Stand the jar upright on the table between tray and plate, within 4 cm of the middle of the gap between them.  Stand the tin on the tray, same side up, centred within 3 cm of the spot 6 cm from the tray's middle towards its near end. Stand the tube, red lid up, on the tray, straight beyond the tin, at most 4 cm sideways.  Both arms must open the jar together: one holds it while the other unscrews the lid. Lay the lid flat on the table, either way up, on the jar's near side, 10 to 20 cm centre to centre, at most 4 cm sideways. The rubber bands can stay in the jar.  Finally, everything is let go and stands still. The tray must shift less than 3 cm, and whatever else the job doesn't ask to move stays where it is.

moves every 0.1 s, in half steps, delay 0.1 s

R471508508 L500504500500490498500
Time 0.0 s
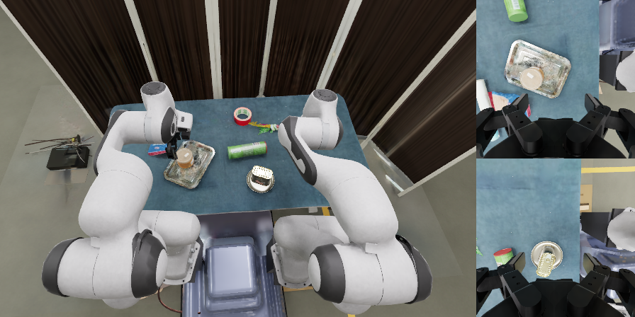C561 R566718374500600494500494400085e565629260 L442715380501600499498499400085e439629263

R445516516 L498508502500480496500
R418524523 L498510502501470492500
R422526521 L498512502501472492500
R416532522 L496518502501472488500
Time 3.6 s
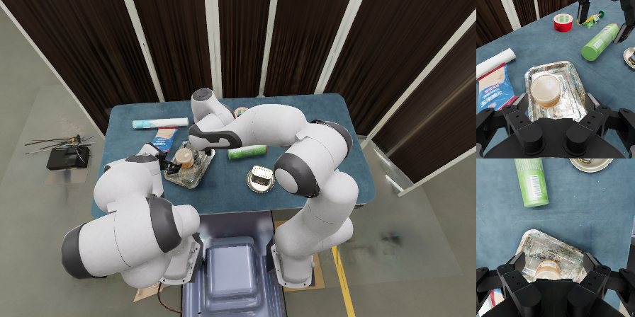C561 R469744401499600500503500400085e547630326 L433748386543568559580501440085e446624277

R420548523 L494546506517484485500
R414552524500500498500 L491548507521482483500
R430544521 L492542505517486487500
R429552519 L490546503517486487500
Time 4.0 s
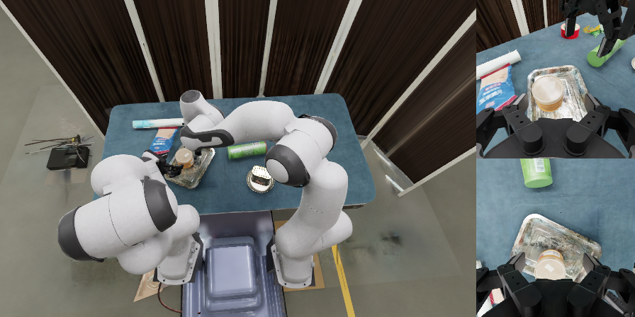C561 R460748403499600500503500400085e543634333 L433752387543561567584501446085e443622285

R428558521 L489546507519484487500
R420564521 L487550511523480486500
R435556518 L487546509517484489500
R455542515 L487558509523480488500
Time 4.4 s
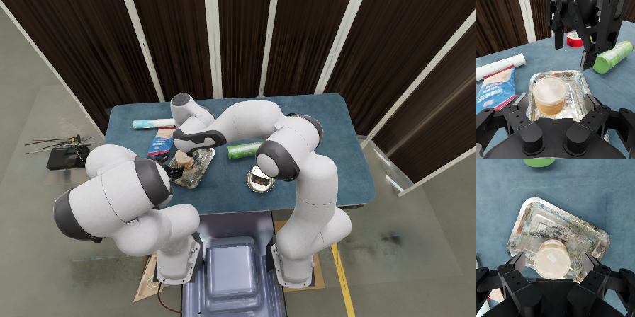C561 R450754404499600500503500400085e538640339 L433756388542550576588501452085e438621297

R477528514 L485566513529476486500
R493514514 L485558513525478490500
R499508512502502494500 L483570507515484493500
R501506508502500494500 L483568509506488496500
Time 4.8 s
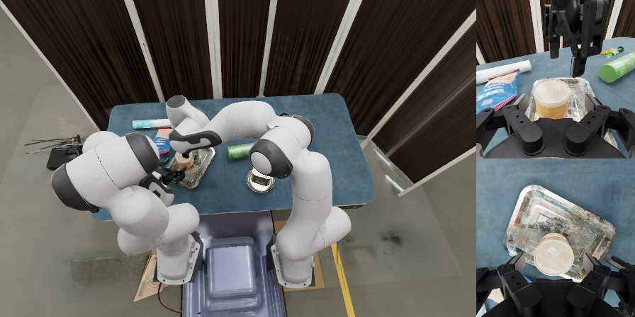C561 R445758405498600499503499400085e534644343 L434763388537536586592500460085e429624316

R502508506502500494500 L483558515506490498500
R500508504 L485548515504492500500
R498508502 L487542511504494500500
R498506502 L489536509504494500500
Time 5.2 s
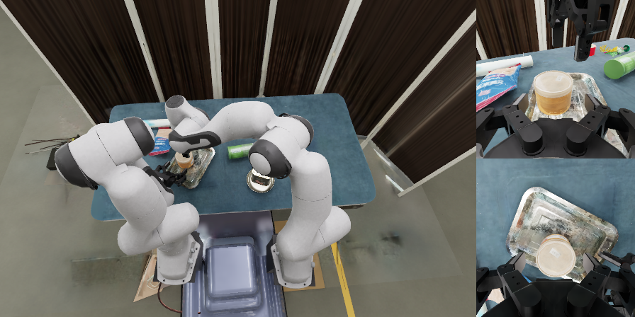C561 R446758406500600500503500400085e534644343 L433769390536534587592500462085e423629329

R498504502 L489532509504494500500
L489532509504492500500
L491532507504492500500
L491528507504494500500
